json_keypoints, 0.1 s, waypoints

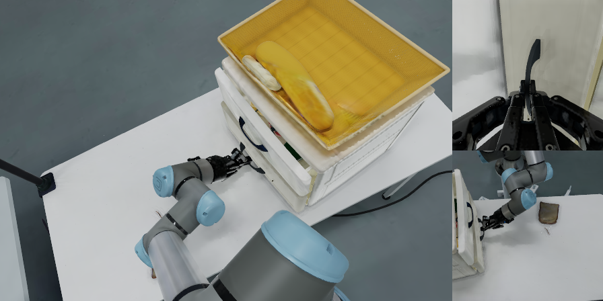R 523 103 99, 45 -62 -65, 39 -52 76, 8. Camera 149 0 1053, 39 16 -91, 6 -99 -15
{"arm": {"points": [469.7, 177.7, 176.2, 517.7, 110.9, 87.7, 528.7, 96.1, 109.4]}}

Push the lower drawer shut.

{"arm": {"points": [477.5, 167.6, 176.5, 527.6, 98.2, 91.8, 535.3, 88.0, 107.1]}}
